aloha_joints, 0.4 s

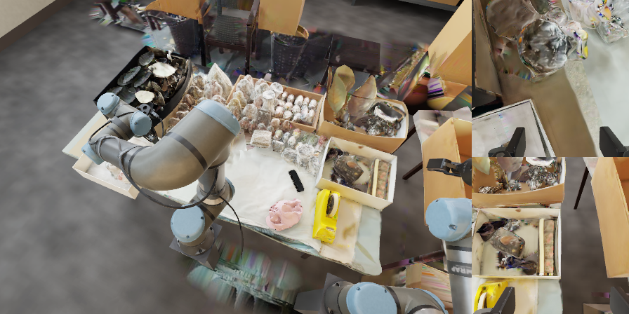R joints -72 -54 -110 -79 82 14, 376 -362 434, 48 0 -88, 3 -100 2, 87. L joints -13 -88 -123 -67 76 94, 281 635 134, 23 -20 -95, -29 -95 12, 70. Camera -156 59 1067, 47 20 -86, 40 -92 0
[-0.223, -1.527, -2.143, -1.169, 1.325, 1.636, 0.80, -1.253, -0.949, -1.923, -1.377, 1.438, 0.245, 1.00]

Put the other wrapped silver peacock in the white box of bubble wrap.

[-0.434, -1.489, -2.210, -1.031, 1.428, 1.198, 0.80, -1.253, -0.949, -1.923, -1.377, 1.438, 0.245, 1.00]
